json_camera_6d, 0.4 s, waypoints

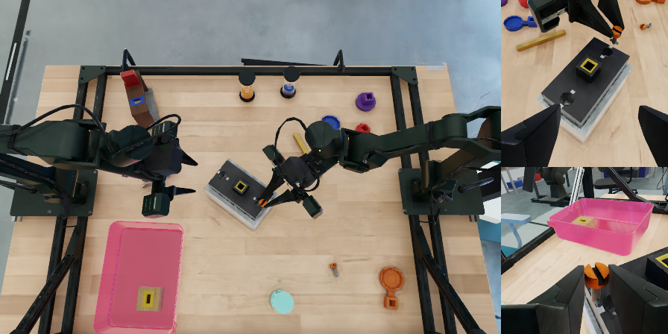R 35 76 792, -79 61 11, -54 -77 35, 16. L -125 21 738, 72 24 65, -3 95 -31, 55. Camera 932, -1 -31 -95
{"right": {"position": [0.035, 0.076, 0.792], "rotation": [-0.298, -0.216, -0.930, -0.538, -0.766, 0.351], "gripper": 0.016}, "left": {"position": [-0.125, 0.021, 0.738], "rotation": [0.694, -0.203, -0.691, -0.030, 0.951, -0.309], "gripper": 0.055}}

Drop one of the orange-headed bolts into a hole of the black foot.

{"right": {"position": [0.027, 0.064, 0.791], "rotation": [-0.204, -0.152, -0.967, -0.559, -0.793, 0.242], "gripper": 0.000}, "left": {"position": [-0.125, 0.021, 0.738], "rotation": [0.694, -0.201, -0.691, -0.032, 0.951, -0.308], "gripper": 0.055}}
